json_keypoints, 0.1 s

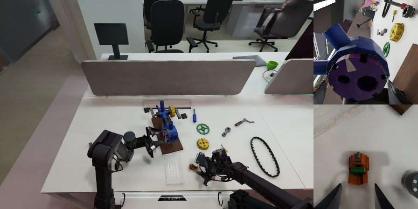R 179 -167 24, 28 49 -82, 87 -50 -1, 43. L 321 30 138, 26 -97 0, -23 -6 -97, 77. Camera -120 72 890, 67 0 -74, -1 -100 0
{"right": {"points": [145.8, -226.4, 123.0, 151.5, -151.5, 24.2, 206.5, -182.9, 23.8]}, "left": {"points": [290.4, 145.8, 138.1, 310.1, 26.8, 91.3, 332.8, 33.1, 185.5]}}

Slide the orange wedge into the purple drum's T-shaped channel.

{"right": {"points": [149.0, -222.2, 117.0, 154.8, -147.0, 18.4, 210.3, -178.8, 18.0]}, "left": {"points": [290.4, 145.9, 138.2, 314.8, 28.2, 111.0, 328.1, 31.8, 165.8]}}
